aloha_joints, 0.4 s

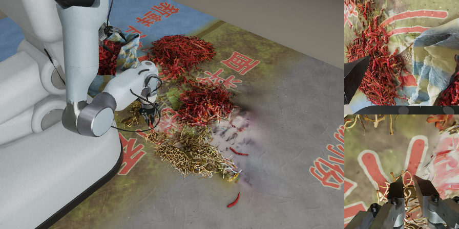R joints -83 77 15 101 -76 -31 -75, 210 -181 38, 0 0 -100, 97 -26 0, 15. L joints 45 -17 31 -108 30 -3 23, 379 218 202, 39 -43 -81, -65 49 -58, 101. Camera -344 -845 990, 51 48 -72, 69 -73 0
[0.785, -0.294, 0.534, -1.891, 0.522, -0.051, 0.404, 1.00, -1.443, 1.339, 0.253, 1.762, -1.320, -0.543, -1.301, 0.15]

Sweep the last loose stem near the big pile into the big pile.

[0.785, -0.294, 0.534, -1.891, 0.522, -0.051, 0.404, 1.00, -1.430, 1.353, 0.251, 1.710, -1.311, -0.531, -1.267, 0.15]
